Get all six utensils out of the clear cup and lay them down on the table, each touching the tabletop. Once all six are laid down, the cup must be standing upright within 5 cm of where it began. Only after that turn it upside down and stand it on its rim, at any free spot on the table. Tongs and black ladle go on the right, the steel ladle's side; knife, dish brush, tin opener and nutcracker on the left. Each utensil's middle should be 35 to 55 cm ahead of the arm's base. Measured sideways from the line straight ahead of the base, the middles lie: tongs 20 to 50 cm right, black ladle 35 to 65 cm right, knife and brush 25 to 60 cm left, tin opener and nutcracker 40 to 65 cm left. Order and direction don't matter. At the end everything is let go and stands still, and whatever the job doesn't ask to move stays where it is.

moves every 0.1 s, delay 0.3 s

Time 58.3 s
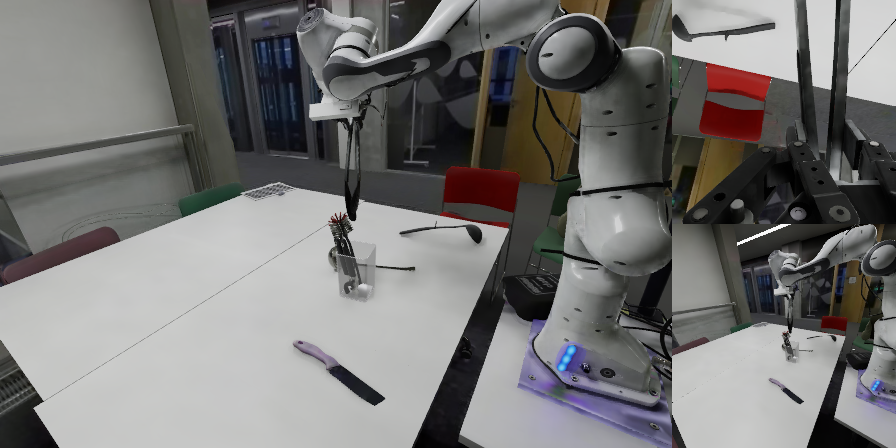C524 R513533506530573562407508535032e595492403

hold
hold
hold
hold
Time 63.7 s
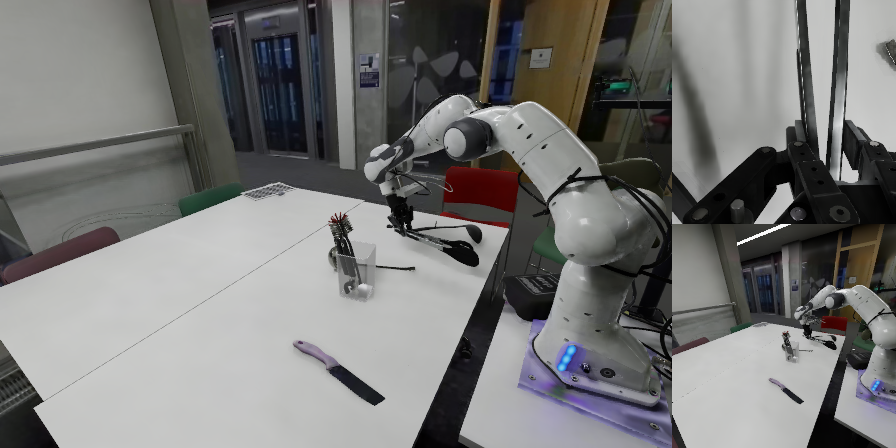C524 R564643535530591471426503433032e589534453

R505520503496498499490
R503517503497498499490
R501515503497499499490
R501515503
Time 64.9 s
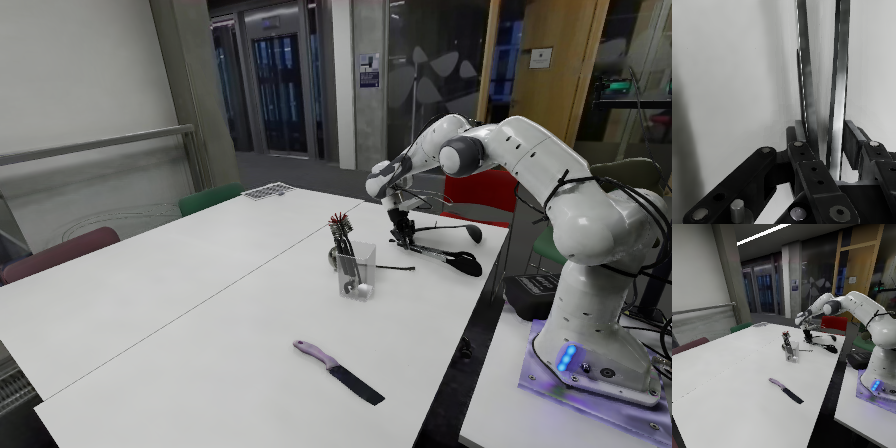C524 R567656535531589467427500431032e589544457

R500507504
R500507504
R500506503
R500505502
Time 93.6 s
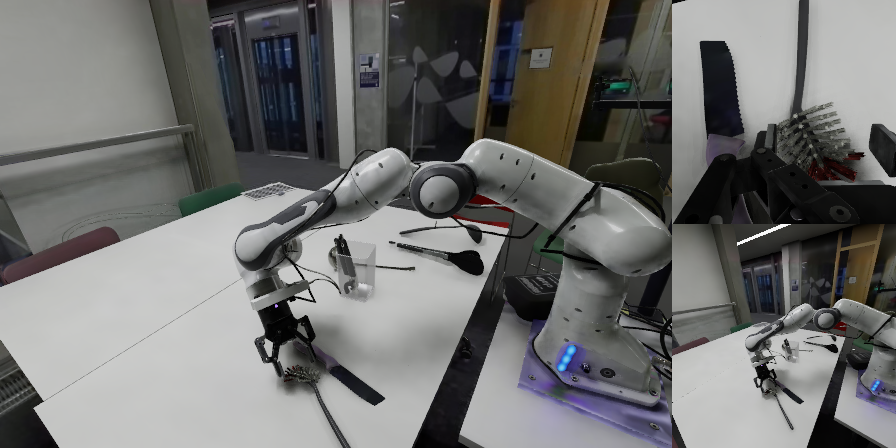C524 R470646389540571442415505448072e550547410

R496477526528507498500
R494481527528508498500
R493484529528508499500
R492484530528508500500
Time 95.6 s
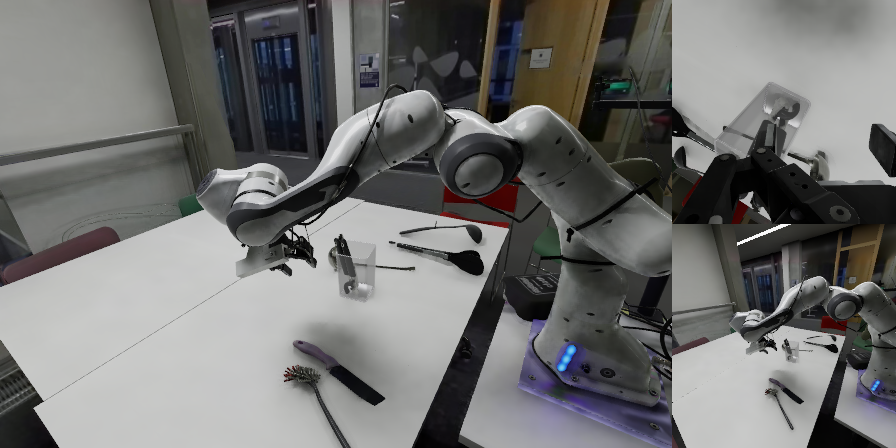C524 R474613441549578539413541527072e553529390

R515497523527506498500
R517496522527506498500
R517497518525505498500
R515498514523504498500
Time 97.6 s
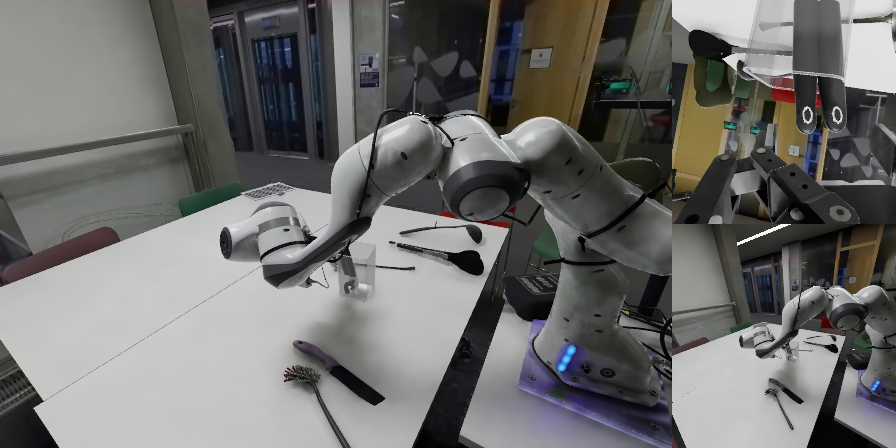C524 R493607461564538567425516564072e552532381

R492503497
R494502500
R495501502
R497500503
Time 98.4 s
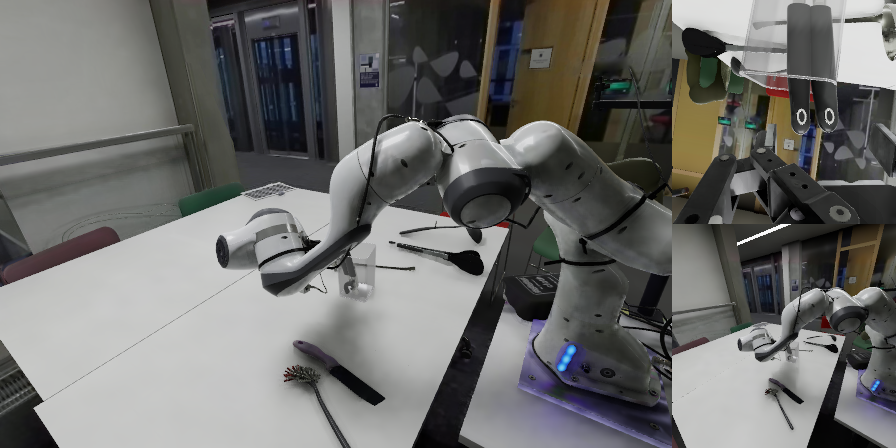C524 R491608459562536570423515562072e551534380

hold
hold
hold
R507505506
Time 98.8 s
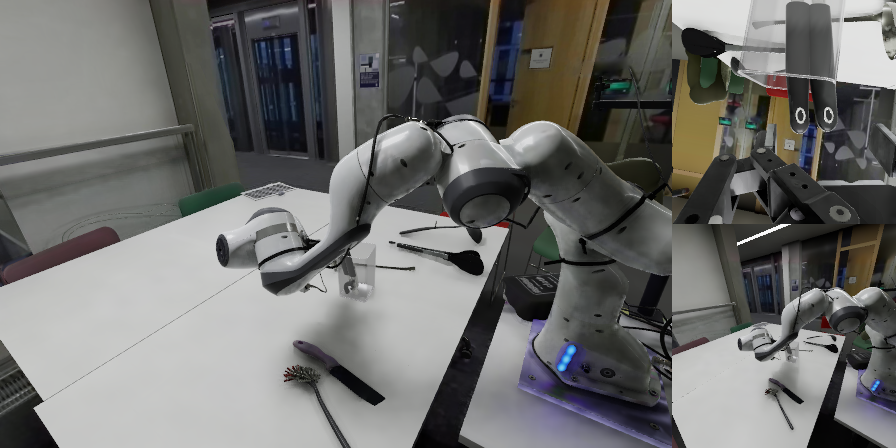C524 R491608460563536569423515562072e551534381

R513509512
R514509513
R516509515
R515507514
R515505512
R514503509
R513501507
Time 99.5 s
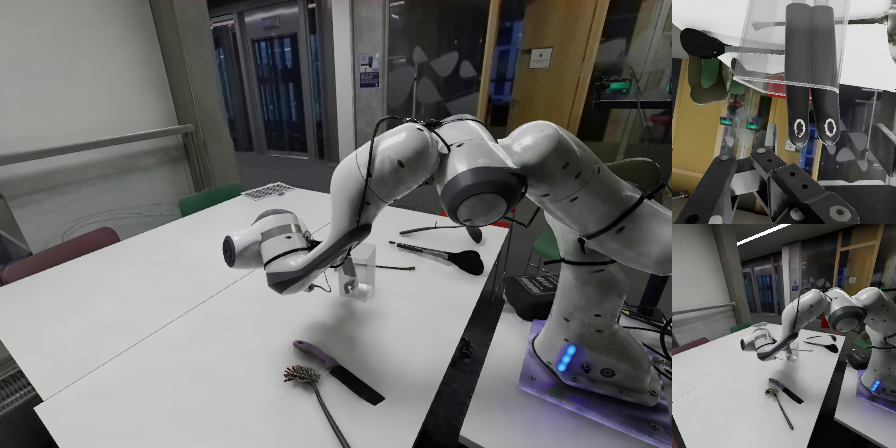C524 R494612465563535569423516562072e551534382

R512500506
R512500506499499503500
R512500507499499503500
R512499506
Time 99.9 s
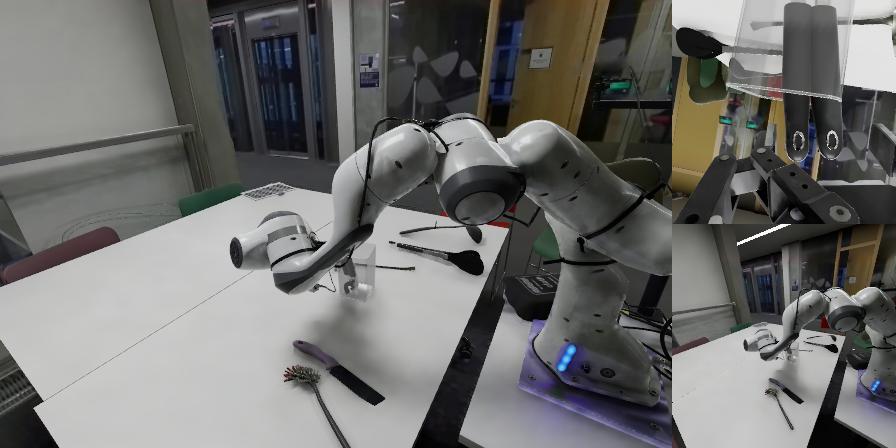C524 R496613467563535569423516562072e552533383

R511498504
R509498501
R507497500
R506497499
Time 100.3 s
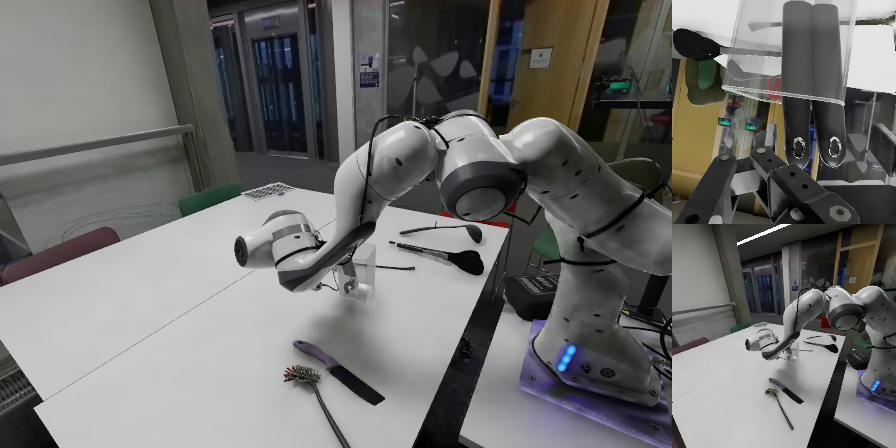C524 R498614469563536569423516562072e552532383

R506497499
R506497499
R505498498
R503499498
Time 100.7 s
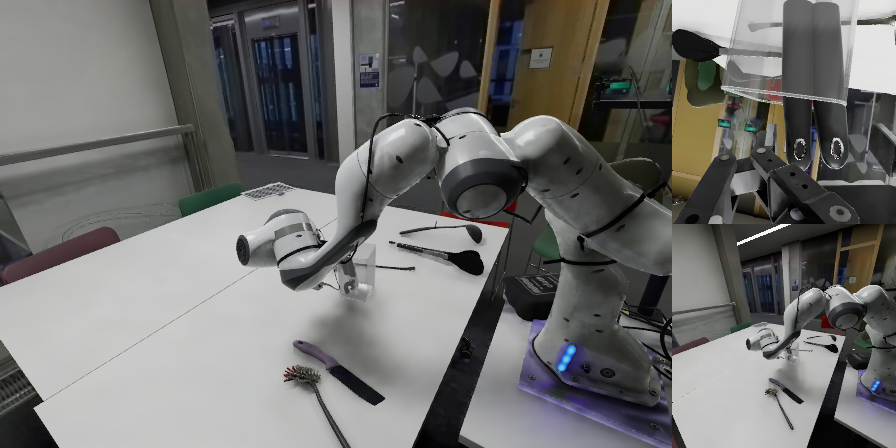C524 R498614469562536569423515562072e553530383

R501500498
hold
hold
R499501502
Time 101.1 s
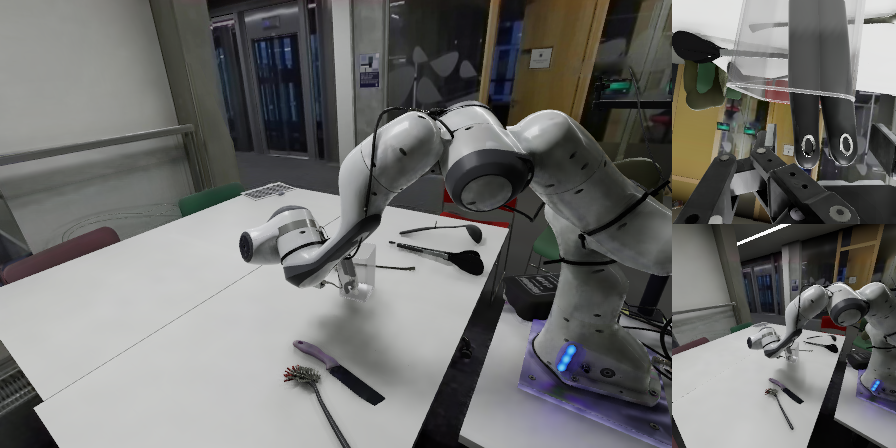C524 R500613468562537569422515561072e554528383

R499500502
R499500502
R499501502
R499501502
R499501502
R499501502
R499501501
hold
hold
R498501501
R498501501
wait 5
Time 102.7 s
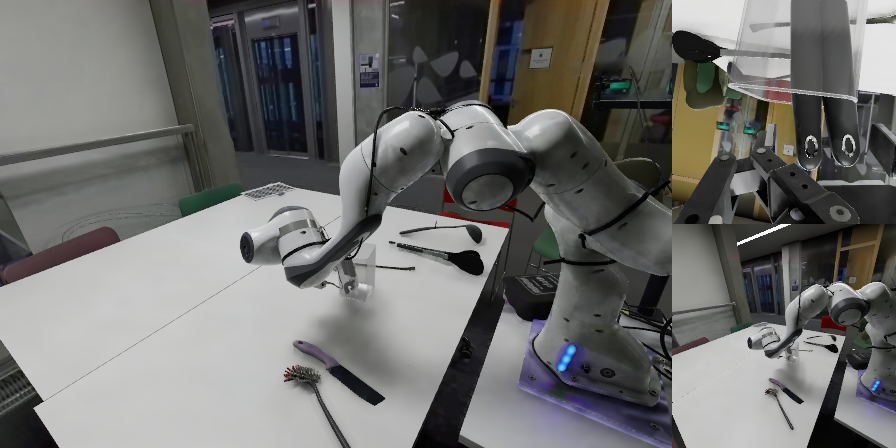C524 R500613469562537569422515561072e554528383

hold
hold
hold
hold
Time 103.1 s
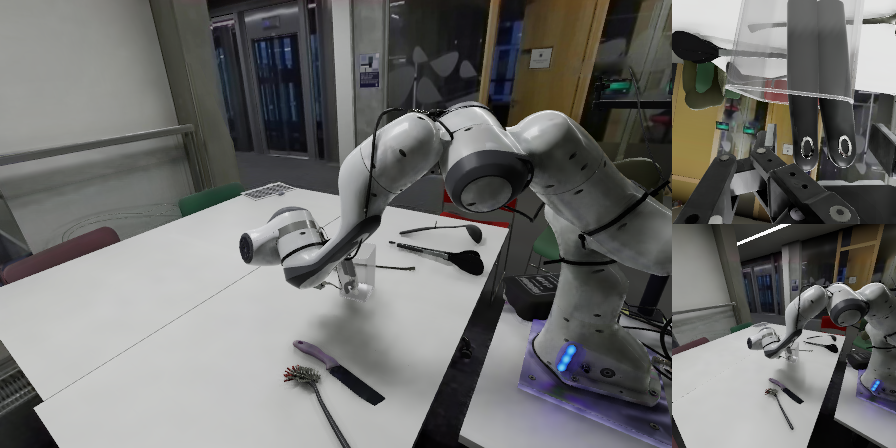C524 R499613469562537569422514561072e554529383

R501499499500500500460
R501499499500500500460
R501499499500500500460
R501499499500500500460
R501499499500500500460
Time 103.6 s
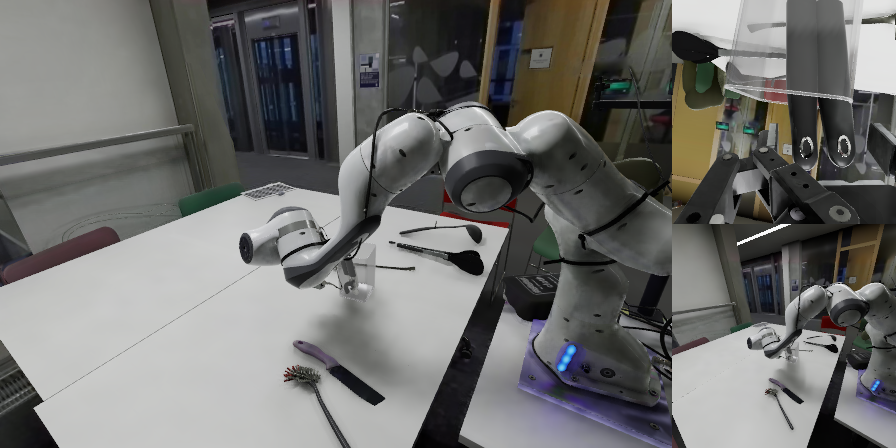C524 R499613469562537569422514561056e554529383

R501499499500500500460
R501499499500500500460
R501499499500500500460
hold
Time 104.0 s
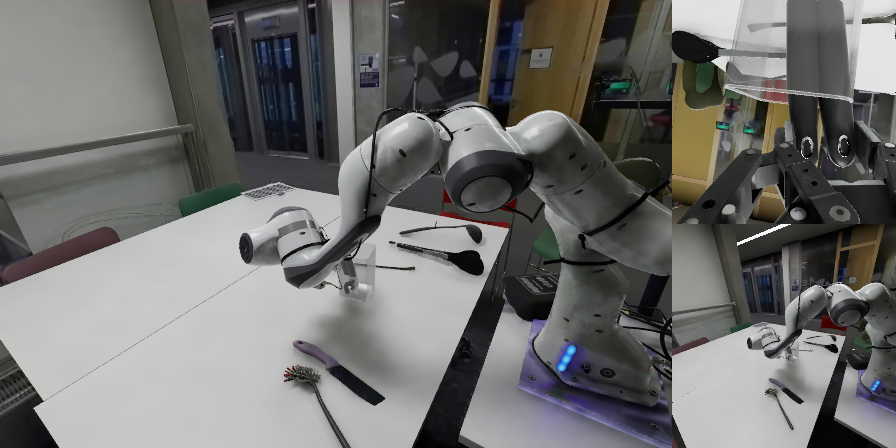C524 R499613469562537569422514561048e554529383

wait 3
R501496499
R501492498
R502479498
R502467497
R504451496
R506439496
R507432495
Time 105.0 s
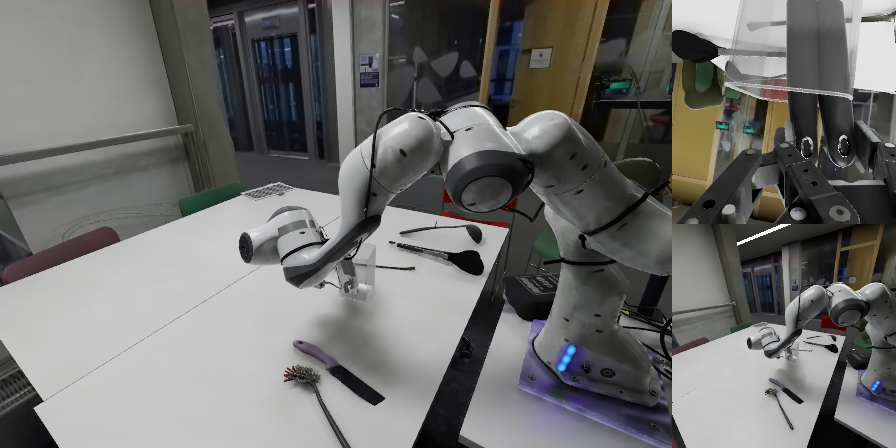C524 R499611469561537570422513561048e555527382

R509430495
R510430494
R510432494
R510433494
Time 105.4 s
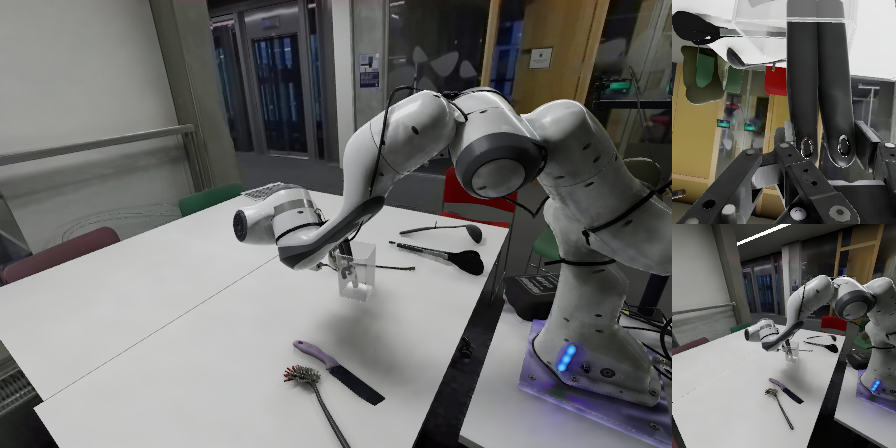C524 R498592468561537570422512562048e559520382

R509433495
R508433495
R506432495
R504450496
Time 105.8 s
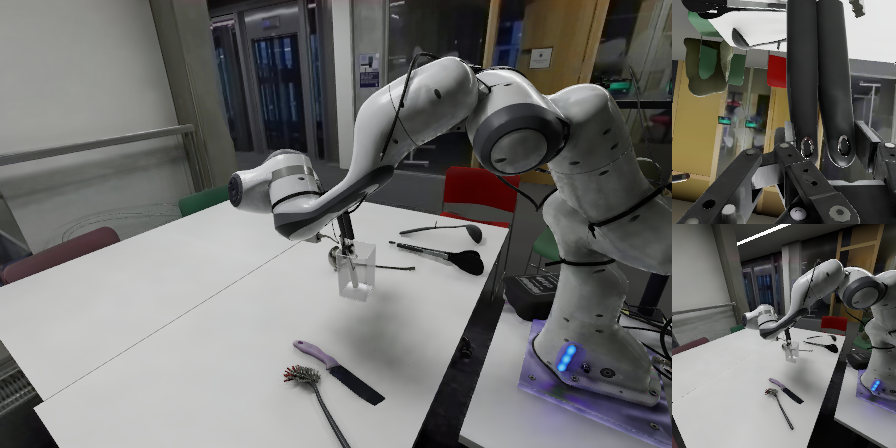C524 R500575467561538570422513562048e565513382

R503469497
R502485498
R502492499501500497490
R502493499501500497490
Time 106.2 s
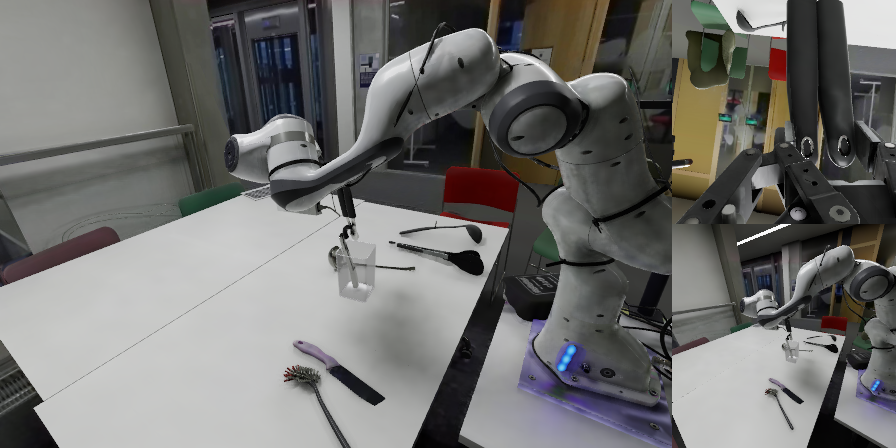C524 R501560466561539569422513561048e569508382

R501493499501500497490
R501494499
R500496499
R499497500
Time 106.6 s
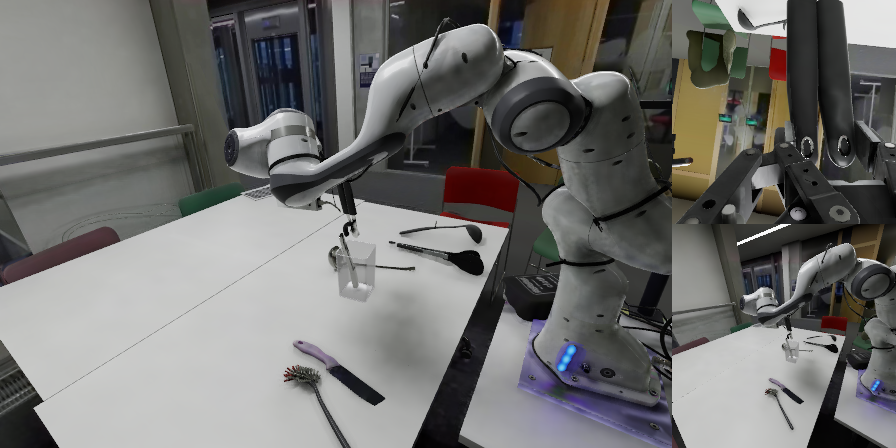C524 R502559466561538569422514561048e569508382

R498498500
hold
hold
hold
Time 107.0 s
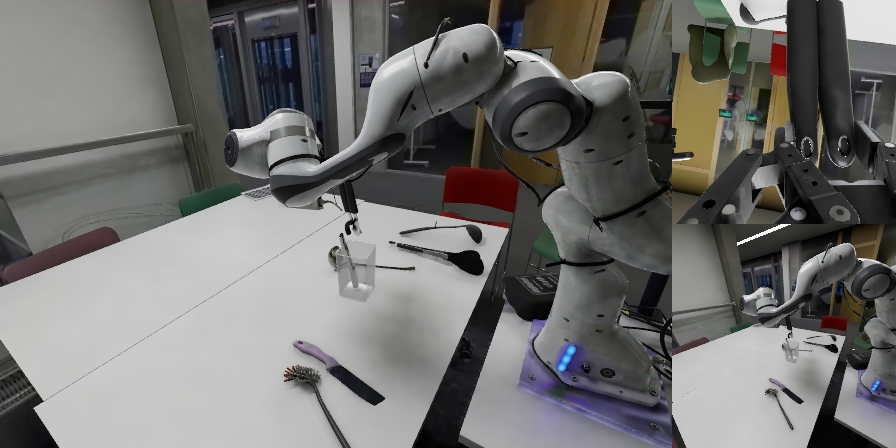C524 R502558466562537570422514561048e569508382

hold
hold
hold
hold
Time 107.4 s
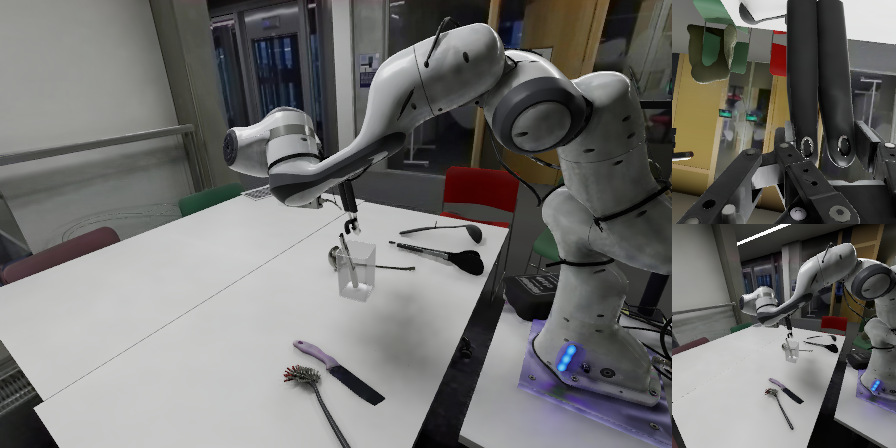C524 R501558466562537570422514561048e569508382

hold
hold
hold
hold
hold
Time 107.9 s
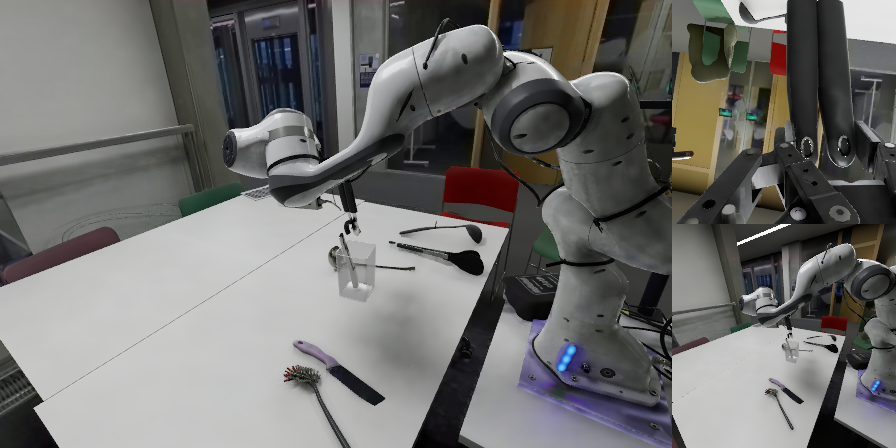C524 R501558466562537570422514561048e569508382

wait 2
R496506490495498500490
R492512480491496501490
R487518469486494502490
R485522462483493503490
R486520465483493503490
R486521465482492504490
R485522465481491504490
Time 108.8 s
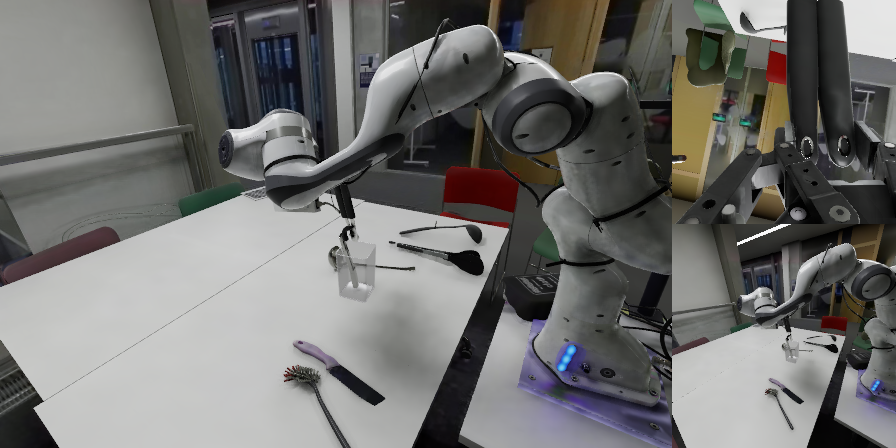C524 R498562459559543568420520556048e569508381

R486521469482491505490
R486523467481491505490
R486526466480491505490
R488525469481492505490
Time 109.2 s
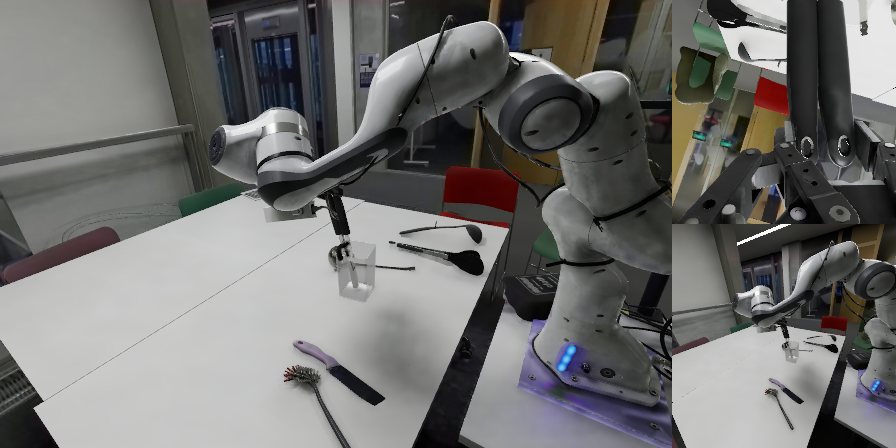C524 R493568448554554565416528547048e570508381

R488527468481492505490
R487529466480491505490
R489527469482492504490
R490528467481492504490
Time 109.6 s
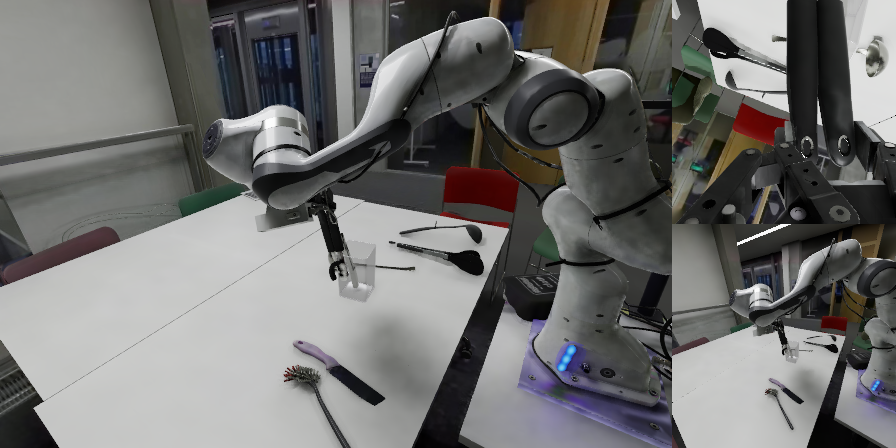C524 R488575439548565559412533535048e570507381

R490530466481492504490
R491528468482493505490
R491529467482493505490
R490530466481492504490
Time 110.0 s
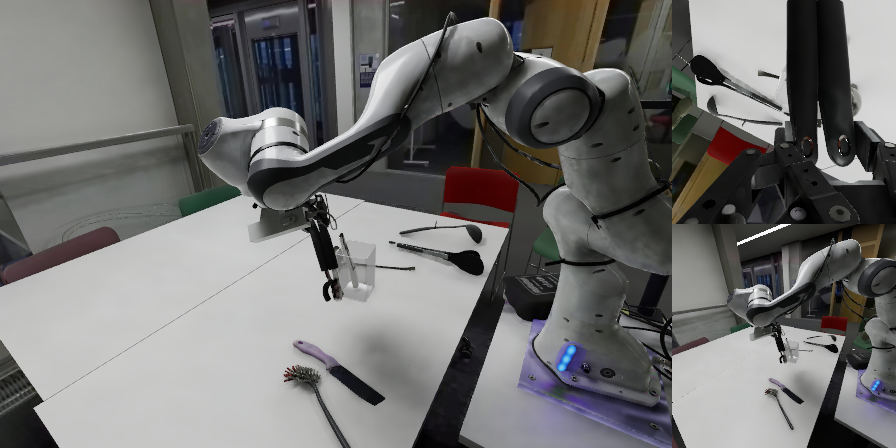C524 R483584428542576549409537519048e570507381

R492528469482493504490
R491530468481493504490
R490532467481493504490
R491530470483494504490
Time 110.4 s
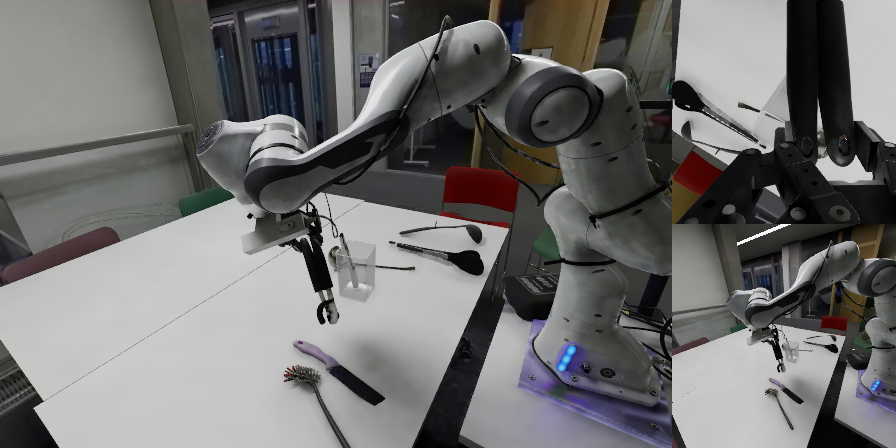C524 R479591419537585539407538505048e570507382

R490533469482494504490
R488535467482494504490
R489533470483494504490
R488535470483494503490
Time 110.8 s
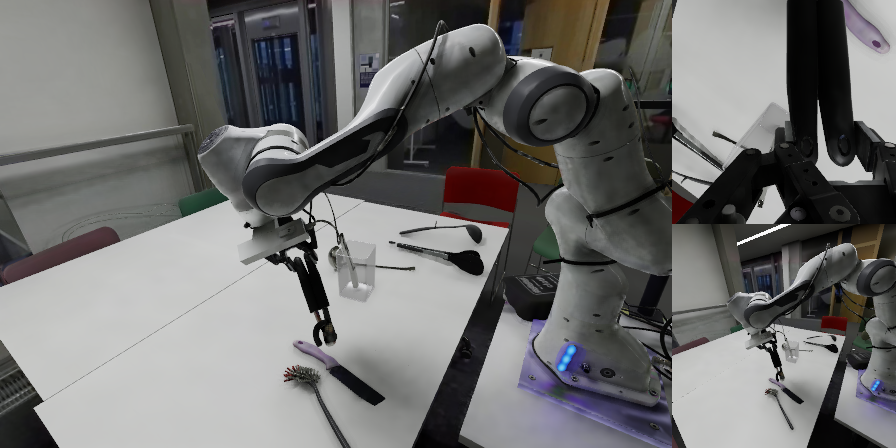C524 R475599410532591526407536491048e569508383

R488537469482494503490
R489534472483495503490
R488535471483495504490
R486536470482495504490
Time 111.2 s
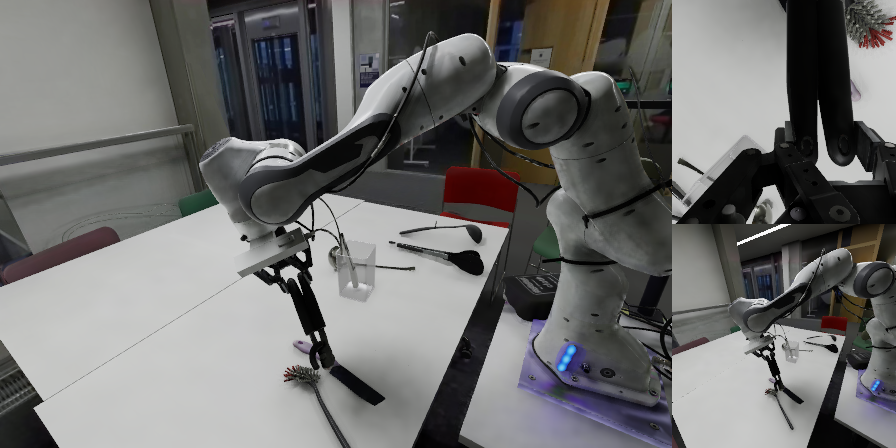C524 R472609401530595513408532478048e567510384

R487533472484496504490
R487535472483495503490
R486536471482495503490
R485533474484496503490
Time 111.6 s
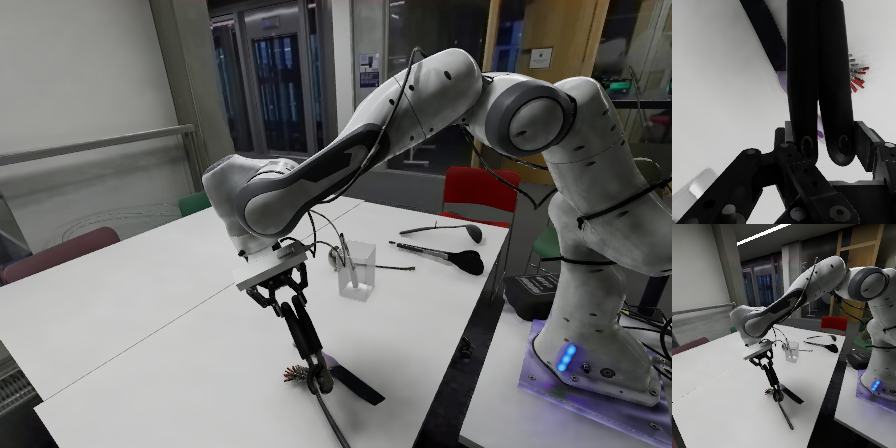C524 R469617393528596500409526467048e564513386

R484536474484496503490
R483538473483495503490
R484536474484496503490
R484539475485497503490
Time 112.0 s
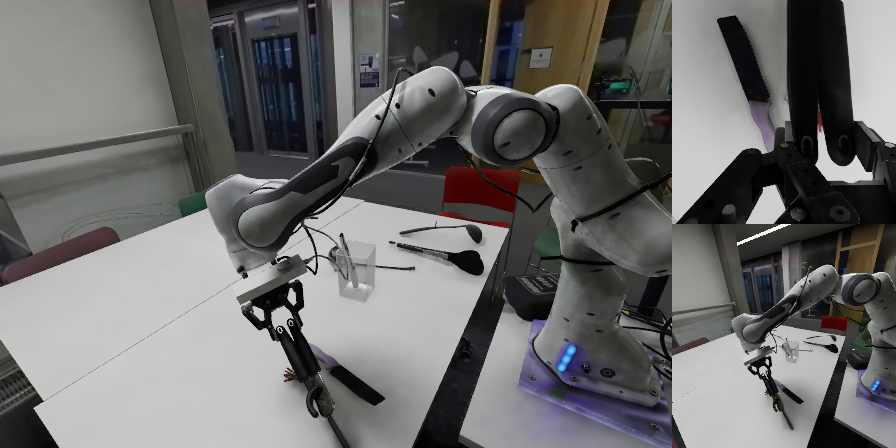C524 R466627385527595485413517455048e559519389

R484541475485497503490
R484541475486498502490
R485542477489499502490
R486540480492500502490
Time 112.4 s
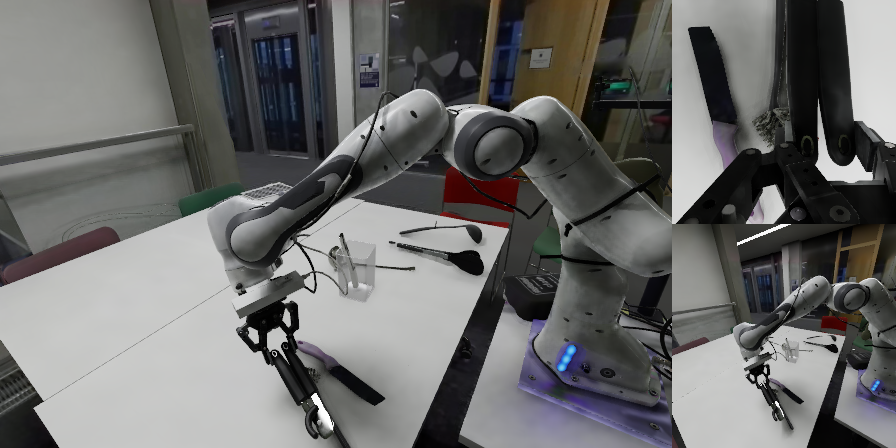C524 R463638378527592472416508446047e554527391

R487536483494501502490
R489531485495502501490
R491521490496503501490
R492518493498503501490
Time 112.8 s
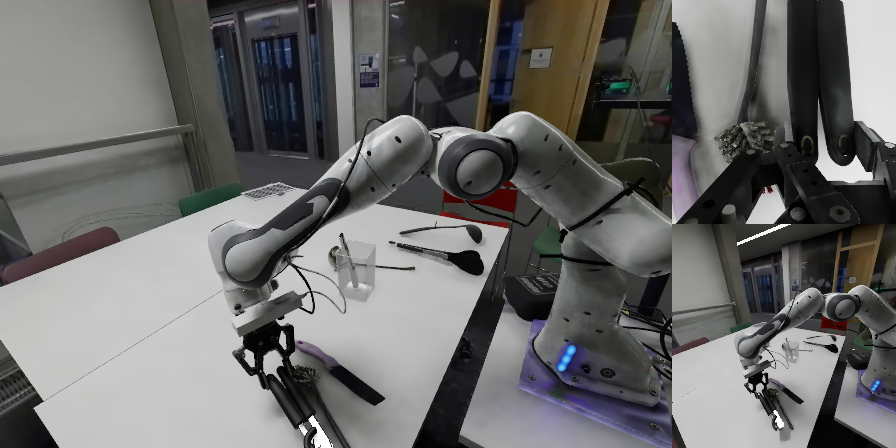C524 R460649372527590465418502442047e551535393

R494516494499504501490
R495515494499504501490
R496516494499504500490
R496516494499504500490
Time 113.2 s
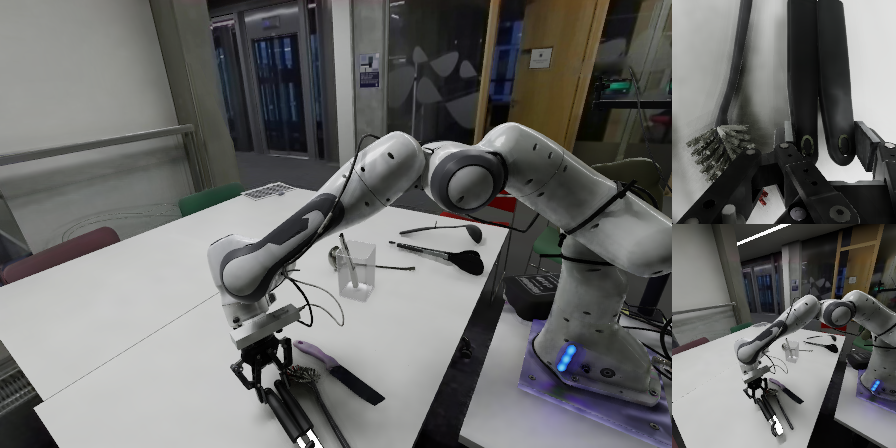C524 R459653371527589463419501441047e549540393

R496516495499504500490
R497516495500504500490
R497514495500504500490
R497511495500504500490
